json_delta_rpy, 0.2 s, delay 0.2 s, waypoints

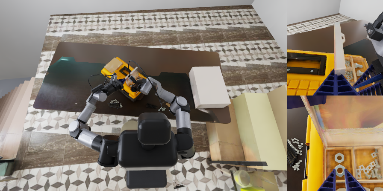R 532 101 224, 43 48 -77, 75 -67 0, 16. L 558 158 313, 69 -67 -25, -66 -74 14, 2. Camera -43 35 1336, 40 -2 -92, -3 -100 1

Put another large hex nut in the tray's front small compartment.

{"right": {"position": {"x": 0.2, "y": -0.5, "z": -7.5}, "rotation": {"roll": -0.1, "pitch": 0.1, "yaw": -0.1}, "grip": 0.00}, "left": {"position": {"x": -0.3, "y": 0.2, "z": -0.3}, "rotation": {"roll": 0.0, "pitch": 0.1, "yaw": 0.5}, "grip": 0.01}}
